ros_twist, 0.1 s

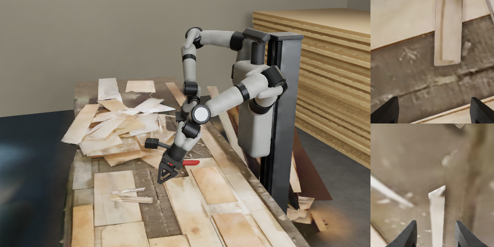R 237 -215 27, -8 -33 -94, 97 -26 1, 29. L 539 371 107, 45 -22 -87, -43 -90 0, 53. Camera 919 1637 781, -32 -88 -34, -94 34 0

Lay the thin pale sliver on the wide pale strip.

right_twist: {linear: {x: -0.006, y: -0.001, z: -0.014}, angular: {x: 0.00, y: 0.00, z: 0.00}}
right_gripper: {position: 0.028}
left_twist: {linear: {x: 0.000, y: 0.000, z: 0.000}, angular: {x: 0.00, y: 0.00, z: 0.00}}
left_gripper: {position: 0.054}
